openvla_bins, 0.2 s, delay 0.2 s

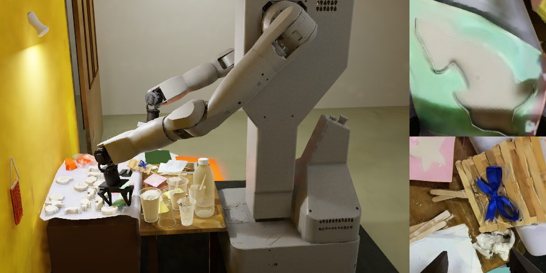R -256 31 2206, -10 99 10, -93 -13 35, 47. L -338 262 1857, 19 93 32, 90 -3 -44, 87. Base. Camera 940, 0 -94 -34

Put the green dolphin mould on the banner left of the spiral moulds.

128 128 128 128 128 128 136 128 123 127 128 127 129 254 128 128 128
